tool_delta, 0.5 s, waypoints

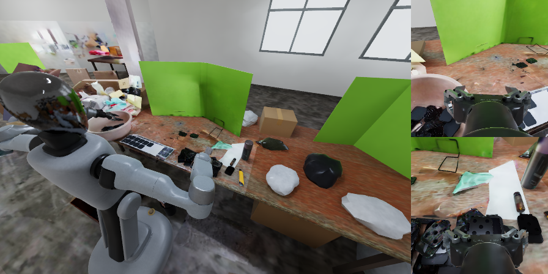R 78 855 726, 33 75 58, 87 0 -49, 96. L -751 657 1060, 59 57 57, 71 -3 -71, 101. Camera 904, 1 63 77, 100 -1 0

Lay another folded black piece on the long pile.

R533468494501501499505
